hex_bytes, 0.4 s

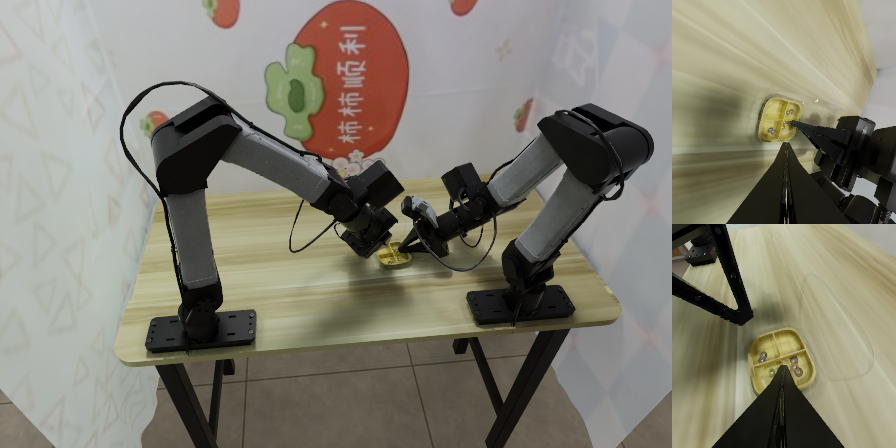R 149 697 716, -80 60 2, 7 6 100, 0. L 96 653 688, 42 82 40, 70 -57 43, 0. Camera 724, 0 66 75, 100 0 0

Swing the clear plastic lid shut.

8008008007F380180AFFF85C84E7687F37FA80BFFF
